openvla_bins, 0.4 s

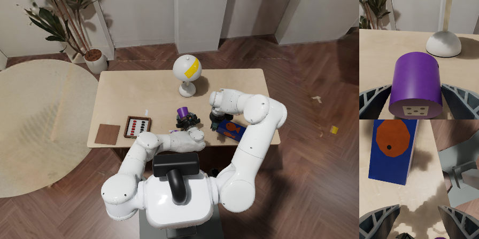R 200 30 1250, 1 47 88, -27 85 -46, 58. L 28 -26 1379, -26 -58 78, 96 -23 15, 63. Camera 1251, 0 -47 -88

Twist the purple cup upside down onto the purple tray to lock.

128 128 128 128 128 128 253 127 128 116 111 104 179 154
